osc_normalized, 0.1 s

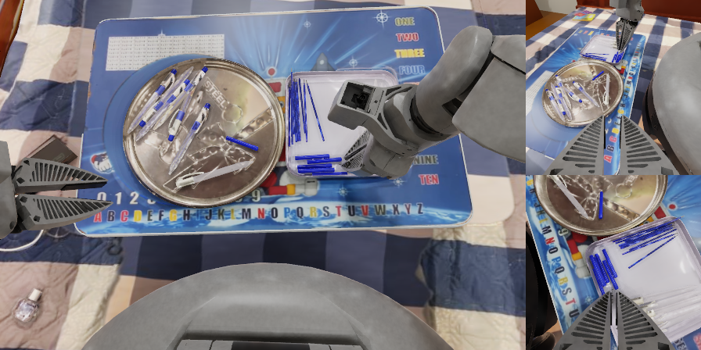R 517 -122 23, 8 21 -97, 94 -33 1, 8. L 424 241 132, 21 -61 -77, -94 -34 0, 25. Camera 268 0 729, 30 3 -95, 3 -100 -2

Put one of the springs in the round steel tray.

[0.007, 0.020, 0.000, 0.000, 0.000, 0.000, 0.86, 0.000, 0.000, 0.000, 0.000, 0.000, 0.000, 0.56]
